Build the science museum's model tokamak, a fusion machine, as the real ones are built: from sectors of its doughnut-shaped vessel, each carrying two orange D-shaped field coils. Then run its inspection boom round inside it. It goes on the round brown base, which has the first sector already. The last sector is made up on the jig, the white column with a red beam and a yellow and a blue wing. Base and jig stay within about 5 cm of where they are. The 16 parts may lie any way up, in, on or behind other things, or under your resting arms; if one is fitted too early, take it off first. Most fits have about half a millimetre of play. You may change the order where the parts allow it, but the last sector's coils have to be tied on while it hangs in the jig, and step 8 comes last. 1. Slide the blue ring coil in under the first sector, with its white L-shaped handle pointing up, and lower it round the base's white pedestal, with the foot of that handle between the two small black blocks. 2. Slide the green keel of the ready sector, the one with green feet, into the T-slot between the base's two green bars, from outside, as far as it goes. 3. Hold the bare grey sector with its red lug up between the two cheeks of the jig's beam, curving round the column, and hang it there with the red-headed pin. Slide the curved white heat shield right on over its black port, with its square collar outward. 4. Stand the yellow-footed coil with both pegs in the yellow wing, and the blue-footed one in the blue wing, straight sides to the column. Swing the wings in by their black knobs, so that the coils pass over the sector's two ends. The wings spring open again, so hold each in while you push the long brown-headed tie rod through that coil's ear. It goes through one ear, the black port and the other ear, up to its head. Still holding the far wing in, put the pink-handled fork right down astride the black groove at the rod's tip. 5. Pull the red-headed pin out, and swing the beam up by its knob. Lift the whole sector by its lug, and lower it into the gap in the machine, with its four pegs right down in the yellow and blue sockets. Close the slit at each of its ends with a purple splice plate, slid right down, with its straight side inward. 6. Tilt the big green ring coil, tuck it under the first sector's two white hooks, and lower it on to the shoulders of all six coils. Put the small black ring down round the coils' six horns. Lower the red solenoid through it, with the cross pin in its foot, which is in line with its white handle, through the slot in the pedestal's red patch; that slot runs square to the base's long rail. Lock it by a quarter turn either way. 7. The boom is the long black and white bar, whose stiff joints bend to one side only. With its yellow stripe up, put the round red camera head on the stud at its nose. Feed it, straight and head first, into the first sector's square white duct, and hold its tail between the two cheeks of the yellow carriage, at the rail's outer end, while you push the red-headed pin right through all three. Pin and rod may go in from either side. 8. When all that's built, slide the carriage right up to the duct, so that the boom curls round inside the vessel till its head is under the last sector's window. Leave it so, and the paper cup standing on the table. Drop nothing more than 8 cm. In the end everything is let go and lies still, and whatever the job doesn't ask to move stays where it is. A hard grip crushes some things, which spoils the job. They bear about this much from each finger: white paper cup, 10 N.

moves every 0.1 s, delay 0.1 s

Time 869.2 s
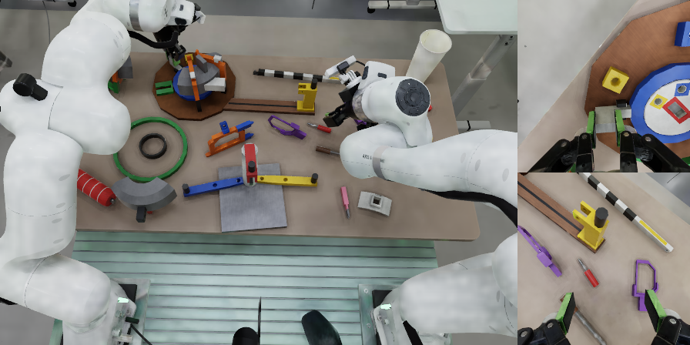C564 R559727408482583553579480558082e604621281 L439750466500600500568500427027e418654351

hold
hold
L500501500500500500525
L500500500500500500525
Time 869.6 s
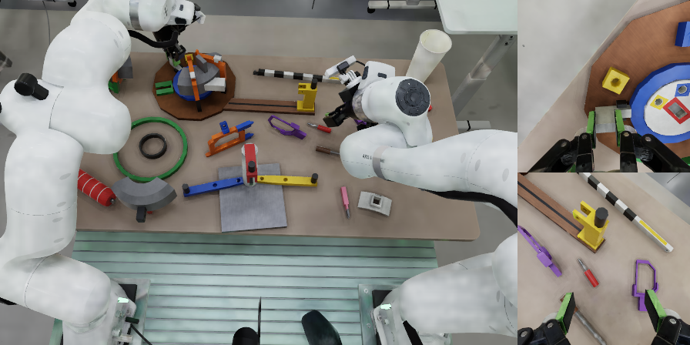C564 R559727408482583553579480558082e604621281 L439751466500600499568499427027e418655352

L500500500500500500525
L500500500500500500517
L500500500500500500508
hold
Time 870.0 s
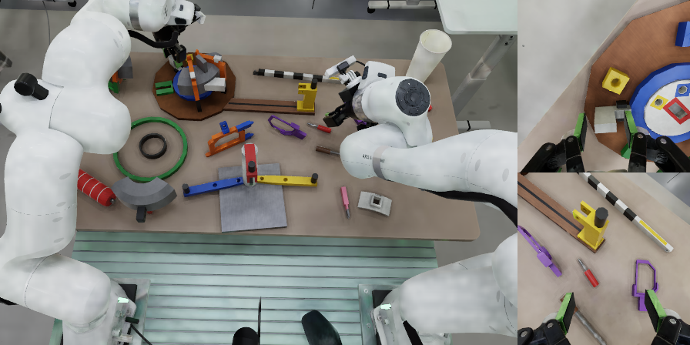C564 R559727408482583553579480558082e604621281 L439751466500600499568499427052e418655352

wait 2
L500490500
L500480500
L498465499
L496458498
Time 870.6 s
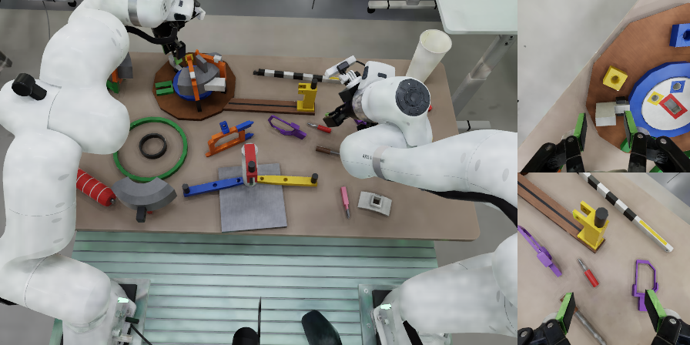C564 R559727408482583553579480558082e604621281 L439745466500600499568499427052e417654351

L480455495500498500500
L466455491500496500500
L451459488500495500489
L450464487499496500489
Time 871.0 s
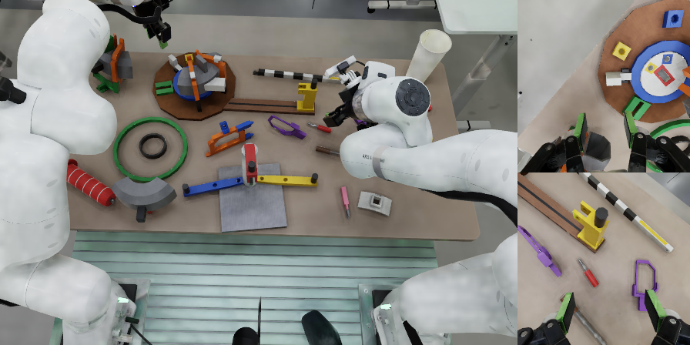C564 R559727408482583553579480558082e604621281 L429727465500600500571500430051e413648346

L449471487499496500488
L448472488499496500500
L456477489500496500500
L465481490
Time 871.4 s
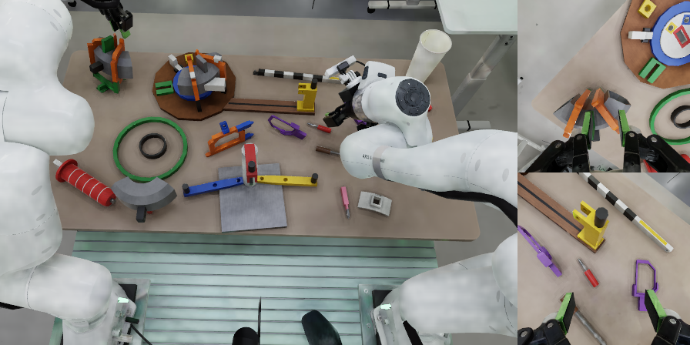C564 R559727408482583553579480558082e604621281 L407714460500600499576500435037e407641341

L479489493500498500500
L485492495
L494496498
L499499499
